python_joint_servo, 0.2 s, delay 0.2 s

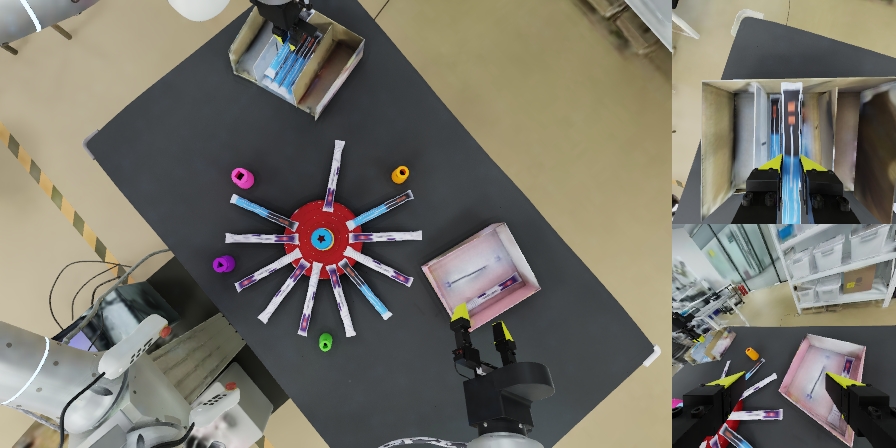R joints 29 -26 -25 122 -14 89 -3, 704 -264 201, 56 53 -64, 37 -85 -37, 85. L joints -12 -60 39 53 12 21 -15, 794 373 93, 0 -1 -100, 33 -94 0, 16. Camera 601 -7 845, 3 4 -100, 77 -64 0
right.servo_j([0.499, -0.454, -0.434, 2.122, -0.252, 1.546, -0.050])
right.gripper.move(0.085)
left.servo_j([-0.215, -1.046, 0.685, 0.917, 0.213, 0.372, -0.262])
left.gripper.move(0.016)

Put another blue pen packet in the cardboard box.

left.servo_j([-0.204, -1.044, 0.686, 0.912, 0.213, 0.374, -0.254])
left.gripper.move(0.000)
